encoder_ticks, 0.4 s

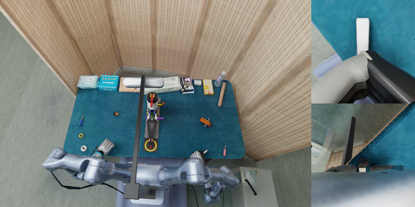R joints 4 -100 143 68 100 103 -72, 171 -363 8, 32 -39 -87, 78 62 1, 24, tips -9 103 117, -23 120 145, -29 85 92, -45 83 82, -60 78 70. L joints -13 -79 20 -97 86 72 51, 178 315 15, -6 5 -100, 86 -51 -8, 34, tips -2 92 117, 16 120 144, 19 65 66, 34 65 59, 50 71 53. Camera -83 -48 1322, 46 2 -89, 5 -100 0
2095,913,3672,2826,3187,3222,1232,24,-9,103,117,-23,120,145,-29,85,92,-45,83,82,-60,78,70,1897,1152,2280,944,3026,2871,2632,34,-2,92,117,16,120,144,19,65,66,34,65,59,50,71,53

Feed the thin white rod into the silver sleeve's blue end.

2093,911,3673,2822,3189,3222,1234,0,-8,105,111,-23,113,142,-29,85,92,-45,83,82,-60,78,70,1896,1145,2279,954,3021,2864,2628,0,-3,95,111,16,111,141,19,65,66,34,65,59,50,71,53
